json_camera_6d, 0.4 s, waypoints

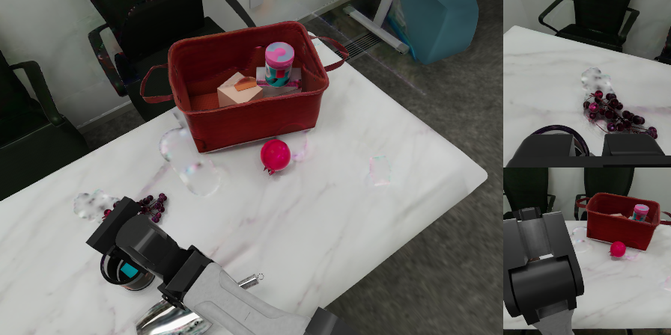R -236 158 677, -72 -13 68, 51 -76 40, 4. Camera 771, 0 -47 -88
{"arm": {"position": [-0.236, 0.158, 0.677], "rotation": [-0.460, -0.636, -0.619, 0.513, -0.760, 0.400], "gripper": 0.004}}

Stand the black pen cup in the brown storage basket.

{"arm": {"position": [-0.227, 0.119, 0.632], "rotation": [-0.384, -0.647, -0.659, 0.561, -0.730, 0.390], "gripper": 0.000}}
